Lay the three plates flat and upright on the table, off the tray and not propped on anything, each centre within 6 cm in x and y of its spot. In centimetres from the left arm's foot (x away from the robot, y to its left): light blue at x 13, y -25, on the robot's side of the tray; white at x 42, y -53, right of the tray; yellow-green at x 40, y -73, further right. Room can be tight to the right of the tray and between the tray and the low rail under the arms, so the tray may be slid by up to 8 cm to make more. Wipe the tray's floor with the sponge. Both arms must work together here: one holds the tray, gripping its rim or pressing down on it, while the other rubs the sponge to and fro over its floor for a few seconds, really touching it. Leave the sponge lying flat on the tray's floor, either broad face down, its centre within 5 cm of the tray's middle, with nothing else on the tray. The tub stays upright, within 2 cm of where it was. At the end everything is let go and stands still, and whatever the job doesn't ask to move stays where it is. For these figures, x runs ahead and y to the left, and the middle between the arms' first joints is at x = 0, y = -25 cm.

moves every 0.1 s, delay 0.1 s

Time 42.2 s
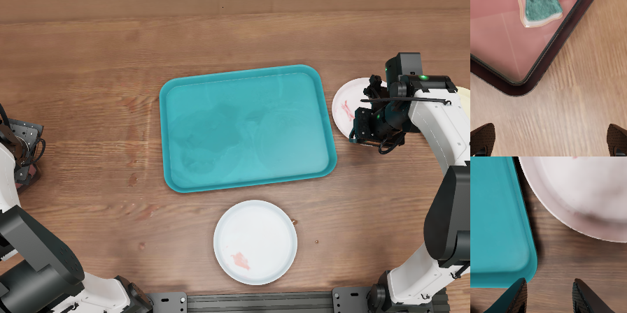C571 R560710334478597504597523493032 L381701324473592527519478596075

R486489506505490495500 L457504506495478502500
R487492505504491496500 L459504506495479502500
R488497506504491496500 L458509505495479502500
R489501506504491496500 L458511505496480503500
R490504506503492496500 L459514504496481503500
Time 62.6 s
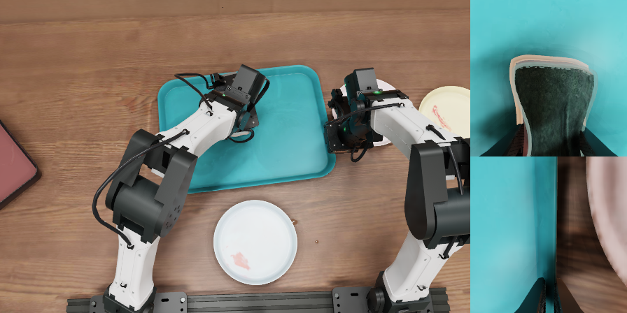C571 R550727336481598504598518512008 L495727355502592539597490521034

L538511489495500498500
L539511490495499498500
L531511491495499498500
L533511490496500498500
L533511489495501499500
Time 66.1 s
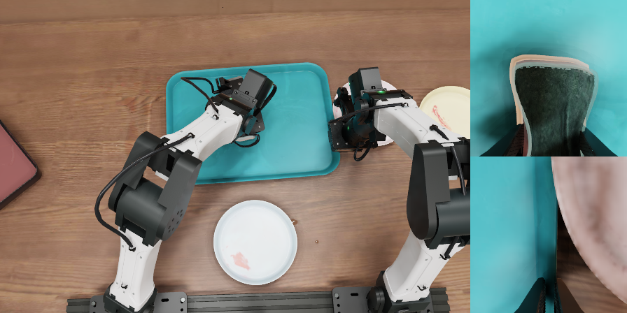C571 R553727337484599505599515507008 L498727352503593537597489521034

R493500499500496502493 L511506498497500499500
R492500499500496502493 L511506498497501499500
R492500499500496502493 L510506498497501499500
R493500499500496502493 L507506496497501499500
R492500499500496502493 L505506495497500499500
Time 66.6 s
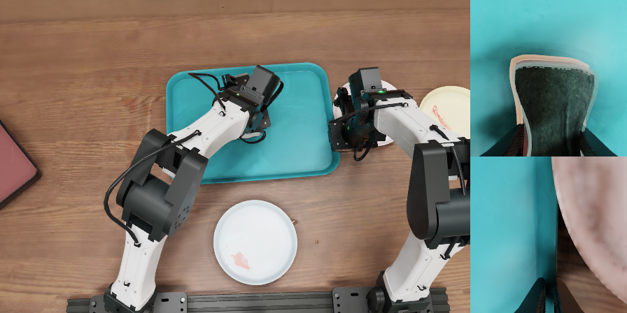C571 R553727337484599505599515508008 L501728354503593537597488521034

R492500499500496502493 L504506494497500499500
R493500499500496502493 L503506494497500499500
R493500498500496502493 L500500500500500500500
R492500498500496502493
R493500498499496502493
R493500498499496502493
R492500499500497502493
R492500500500497502493
R492500499500497502493
R493500499500497502493
R493500499500497502493
R493501498499497502493
R493500498499497502493
R492500499500497502493
R492500500500497502493
R492500499500497502493
R493500499500497502525 L500500500500500500528
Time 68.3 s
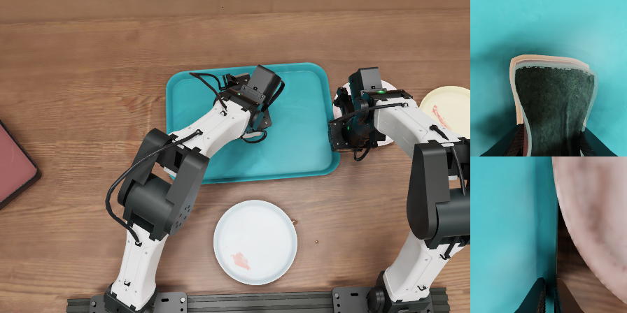C571 R553727337484599505599515508008 L501728354503593537597488521034

R493500499500497502525 L500500500500500500528
R493500498499499503518 L499500500500500500516
R499498501499504504500 L497500501
R500498501500505504500 L496500502
R500498502500505503500 L496500502
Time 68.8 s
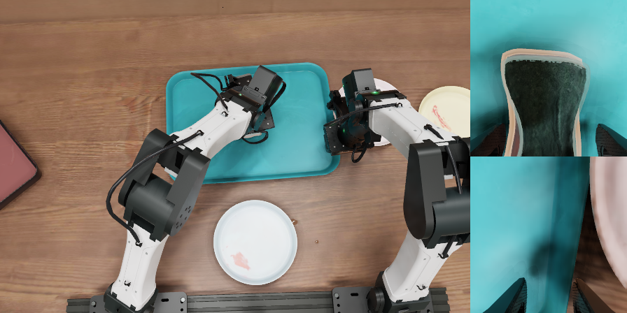C571 R551728336485599504598514516032 L502728354505593536597487520061

R500489502503504503500 L496490502502499500500
R501481502505504503500 L497481502504499499500
R502466502508503503500 L496463500506499498500
R503450504511502502500 L494446499507499497500
R510441499510502502500 L482436492506499498500
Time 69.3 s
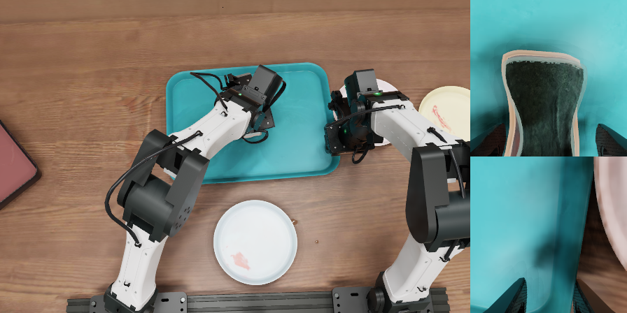C571 R551723335482598506598517514032 L502723353506592538597486520061

R516441493507502501500 L473438486505499498500
R523451490507501501500 L463454480
R523459493508500501500 L460470479
R521465493508499501500 L463481478
R514476495506498500500 L476488483
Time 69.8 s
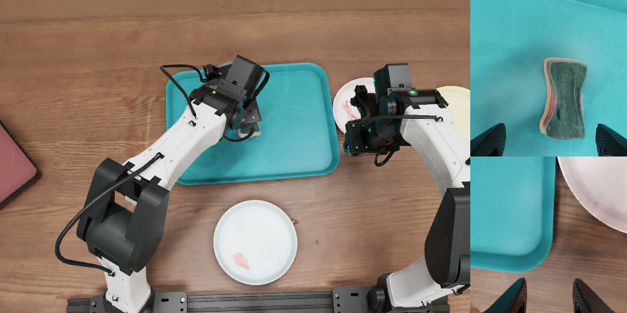C571 R558709329481598508598518510032 L493706349507590543596483521061

R511481494506497500500 L480488485
R511483492505497500500 L481488486
R512483491504498500500 L480488486
R510484492504498500500 L481487488
R508487493504498500500 L484489488
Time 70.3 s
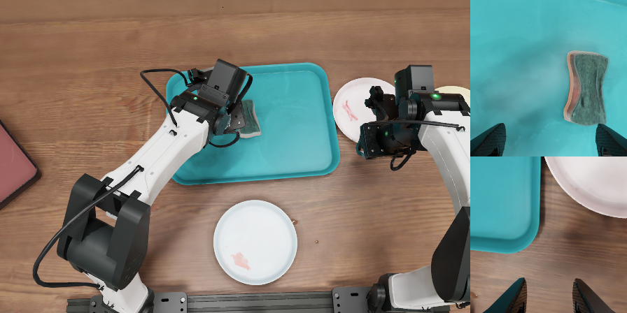C571 R563704326481598509598518511032 L486703345507590542596483521061

R507488494504499500500 L485491488
R507488494504499500500 L486492489
R507488494503499500500 L486492489
R507488493503499500500 L486492489
R505489495504499500500 L488493490
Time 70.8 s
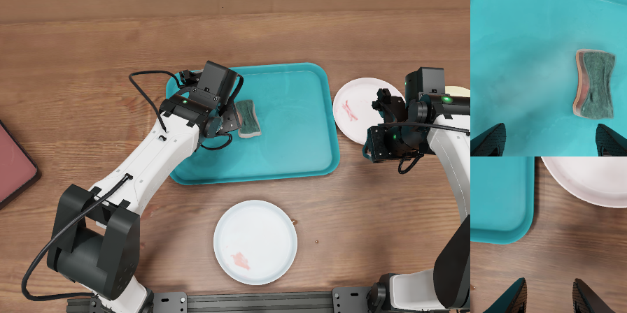C571 R565703324481598509598518512032 L483702343507590542596483521061

R503489498504499499500 L491494491
R501491498504499499500 L493495492
R501492498503499500500 L493496493
R501492499503499500500 L493495493
R501492499503499500500 L493495493
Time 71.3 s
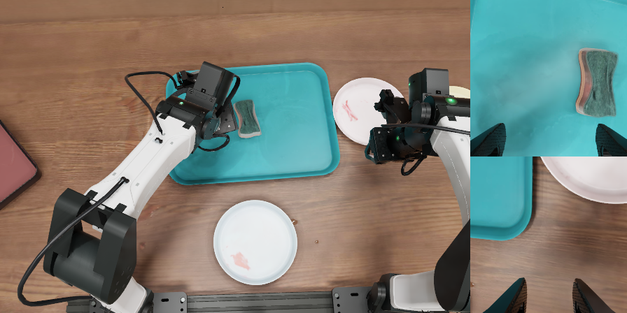C571 R566702323480598510598518512032 L482701342507590542596483521061

R501493499503499500500 L495495495
R501496499 L497497498
L498500498
L499502499
hold
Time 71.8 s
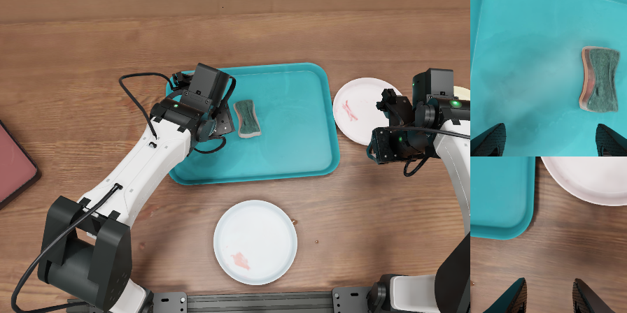C571 R566700323480597513597518514032 L480700341507590542596483520061

hold
hold
L491505505497502502471
L482511510495503503471
L473516518493505503486
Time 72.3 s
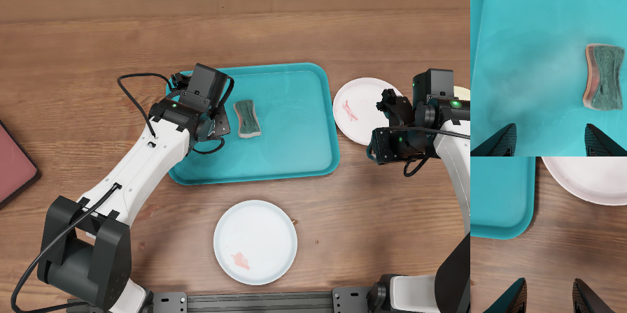C571 R566700323480597513597518514032 L477701340506592540597485521033

L472520524492507503500
L475521524492508503500
L476521524492509503500
L476520525492510503500
L476519525492509503500
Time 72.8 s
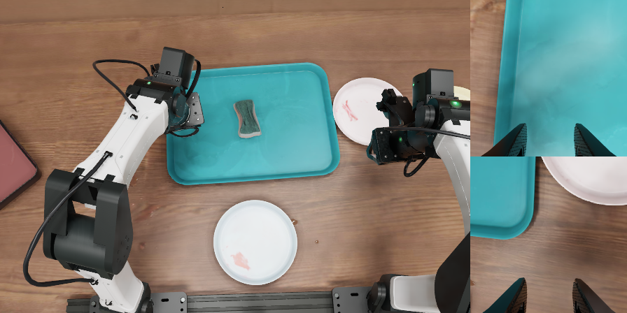C571 R566700323480597513597518514032 L463709347503596527598492517033

L484515520495508502500
L488513518496507502500
L490512516496506502500
L488513517496505501500
L489513515497504501500
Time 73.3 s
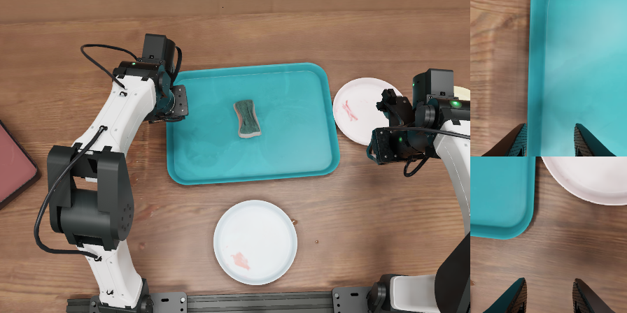C571 R566700323480597513597518514032 L455713352501598519599497511033

L491512513497503501500
L494510512498503501500
L495510511498503501500
L495510511498502501500
L494510511498502501500
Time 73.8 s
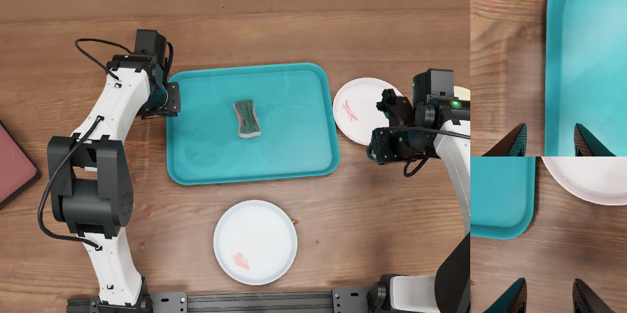C571 R566700323480597513597518514032 L452715354500599516600498508033

L495510511
L496509509
L499508507
L500507507
L501507507
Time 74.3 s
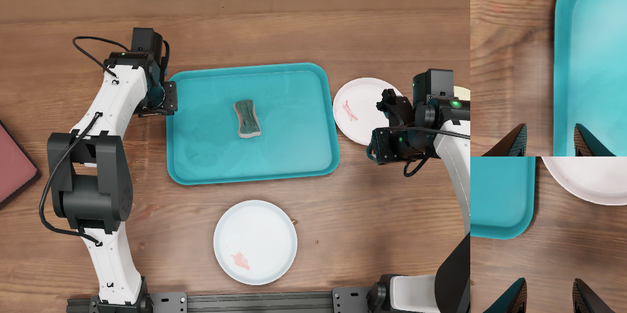C571 R566700323480597513597518514032 L450716355500599515600499507033

L500507507
L501507507
L500506505
L500503503
L500500503
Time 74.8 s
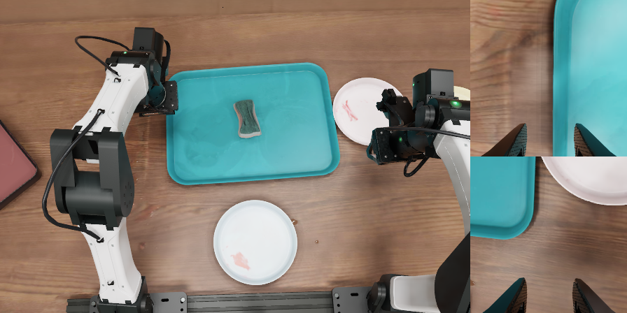C571 R566700323480597513597518514032 L450718356500599515600499507033

hold
hold
hold
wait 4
L503504500498500500500
L505508500
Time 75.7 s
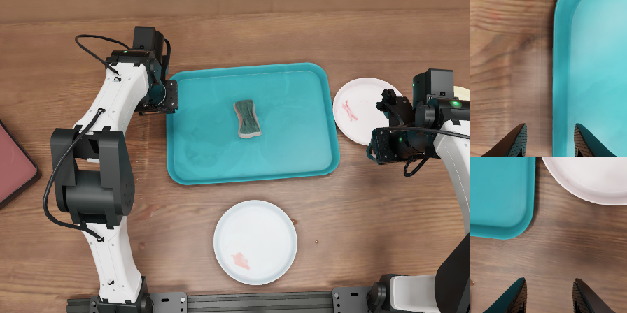C571 R566700323480597513597518514032 L450718357500599515600499507033

L507515500496500500500
L508517500496500500500
L508514500497500500500
L507512499
L507509501498500500500
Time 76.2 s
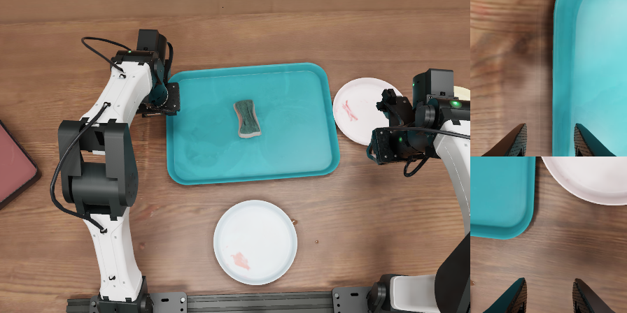C571 R566700323480597513597518514032 L450724357500600510600500507033

L507509501
L507510501
L507509500498500500500
L507509500
L507509501
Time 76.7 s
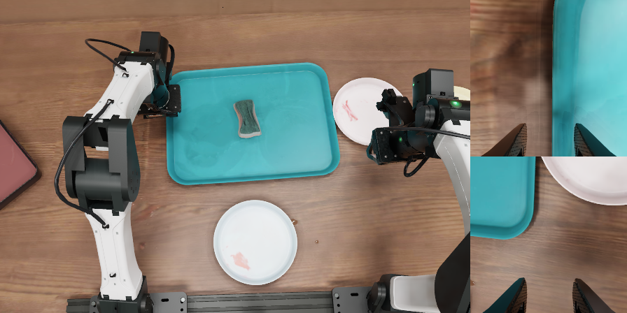C571 R566700323480597513597518514032 L450727358500600508600500507033

L507505500
L507502500
L507501501
L507501501
L507501501
L507501501
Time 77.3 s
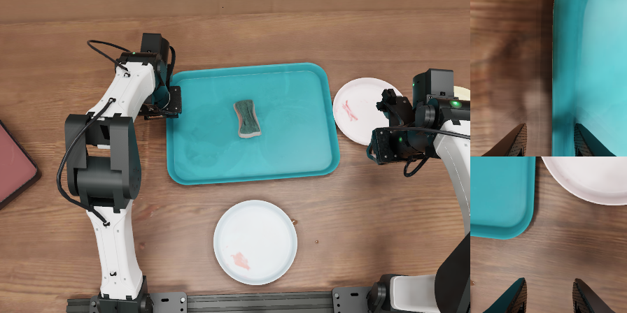C571 R566700323480597513597518514032 L451729358500600507600500507033

L506501500
L503501500
hold
hold
hold
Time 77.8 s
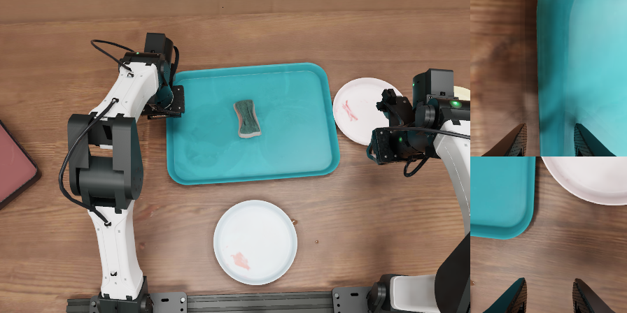C571 R566700323480597513597518514032 L452729358500600507600500507033

L500501499499500500467
L500501499499500500467
L499501499499500500489
L499501499499500500489
L499501499499500500489
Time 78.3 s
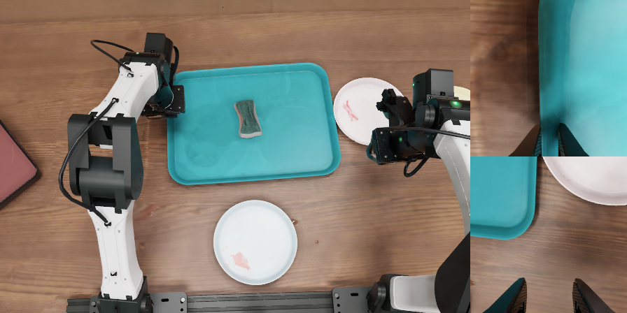C571 R566700323480597513597518514032 L453729358501600507600499507012

L495499499
L492498498
L490498499
L489498499
L486498499
L483498499
L480498498
L481498498500500503490
L481498498500500504490
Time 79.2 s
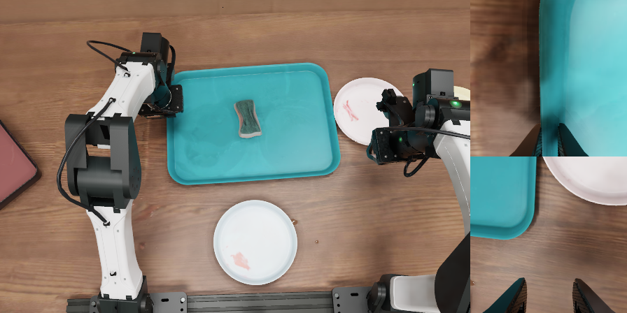C571 R566700323480597513597518514032 L452729358504600507600495507011

L484498497500500504490
L485498497500500505490
L485498497499500505490
L485498497499500505490
L486498498500500504490
L488498498500500504490
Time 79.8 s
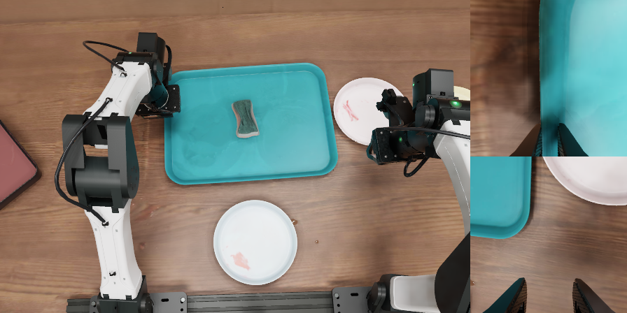C571 R566700323480597513597518514032 L451729358505600507600495507011

L490498498500500504490
L492498498500500504490
L493498498500500504490
L493498498500500504490
L493498498500500504490
L494498499500500504490
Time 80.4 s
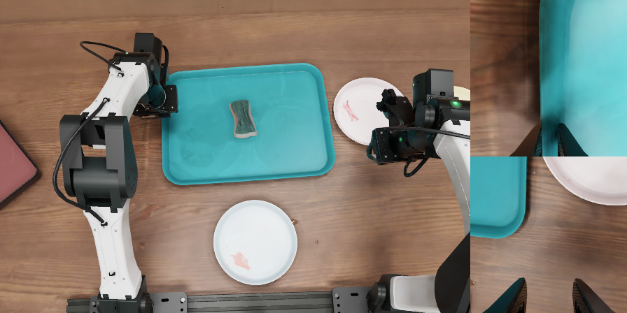C571 R566700323480597513597518514032 L449729358504600507600495507011

L495498500500500503490
L496498500500500503490
L496498500501500503490
L497498501
L498499501
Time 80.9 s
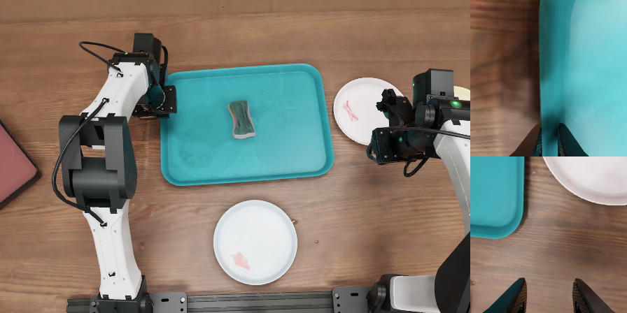C571 R566700323480597513597518514032 L448728357502600507600497507011

L499500502
hold
hold
hold
hold
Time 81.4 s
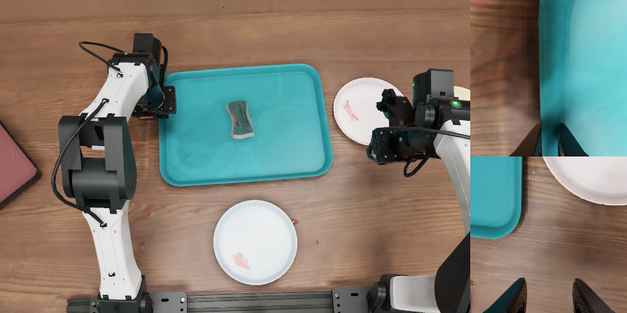C571 R566700323480597513597518514032 L448728357501600507600499507011

L501500501500500500521
L501500501500500500521
L506500501500500496516
L516501501500500490500
L519501501500500488500
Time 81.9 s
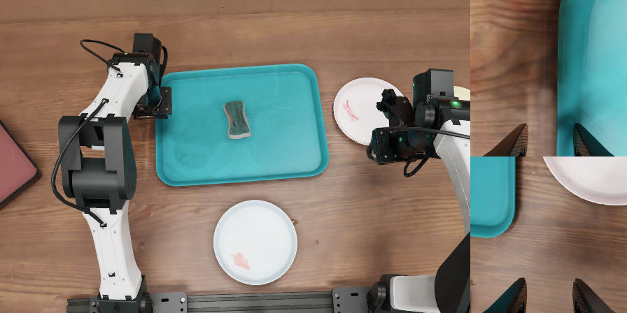C571 R566700323480597513597518514032 L443728357490599507599510506031

L520502500500499487500
L521491501502499487500
L521480501505500487500
L519461498506500487500
L517444498507500487500
L510439488506500487500
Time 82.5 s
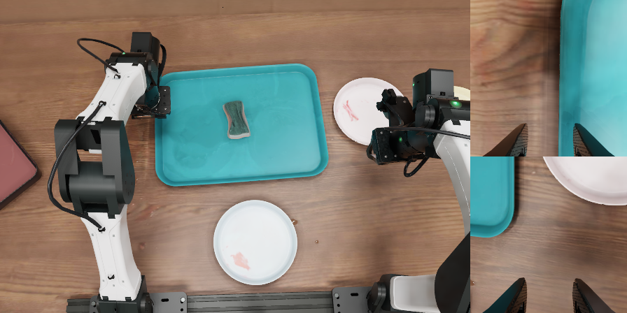C571 R566700323480597513597518514032 L442722356490599509599510506031

L503443480506500487500
L503458478504501487500
L507475479502502487500
L513488484500503487500
L516494486499503487500
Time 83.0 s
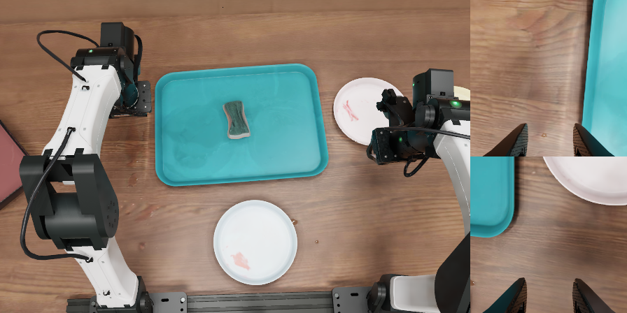C571 R566700323480597513597518514032 L436704348489598514599510509031

L516493490500503487500
L517492492501503487500
L517491493502503487500
L518492493502503486500
L518492493501502486500
